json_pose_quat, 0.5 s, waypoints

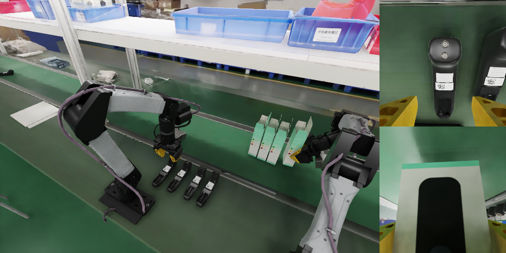R 468 -220 80, -5 71 -71, -100 -7 1, 66. L 182 224 83, -5 2 -100, 0 -100 -2, 47. Camera -233 -110 636, 69 39 -61, 49 -87 0
{"right": {"position": [0.468, -0.220, 0.080], "rotation": [0.259, -0.675, 0.631, 0.282], "gripper": 0.066}, "left": {"position": [0.182, 0.224, 0.083], "rotation": [0.008, -1.000, -0.002, 0.023], "gripper": 0.047}}

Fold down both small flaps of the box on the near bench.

{"right": {"position": [0.430, -0.222, 0.081], "rotation": [0.256, -0.674, 0.632, 0.285], "gripper": 0.064}, "left": {"position": [0.180, 0.219, 0.114], "rotation": [-0.012, -0.999, 0.049, 0.004], "gripper": 0.048}}
